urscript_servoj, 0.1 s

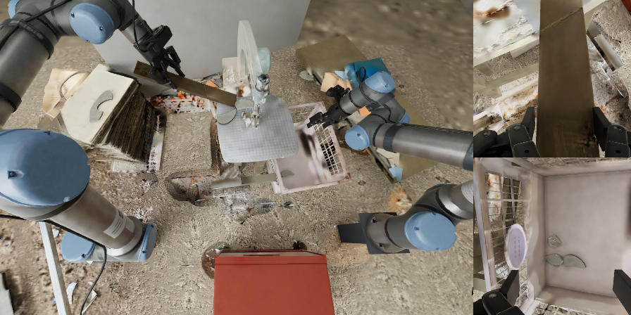R joints -55 -99 -123 -34 105 27, 461 -308 383, 5 34 -94, 16 -93 -33, 87. L joints -92 -106 -77 -98 63 112, 550 276 586, -19 -45 -87, -92 39 0, 56. Camera 1 74 1143, 38 -2 -92, -3 -100 1
servoj([-0.9631, -1.7296, -2.1427, -0.5956, 1.8246, 0.4726]) # right
rq_move(1) # right
servoj([-1.6096, -1.8478, -1.3496, -1.7097, 1.0986, 1.9579]) # left
rq_move(91) # left

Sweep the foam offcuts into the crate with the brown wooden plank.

rq_move(2) # right
servoj([-1.6364, -1.8618, -1.3342, -1.6978, 1.0940, 1.9308]) # left
rq_move(207) # left
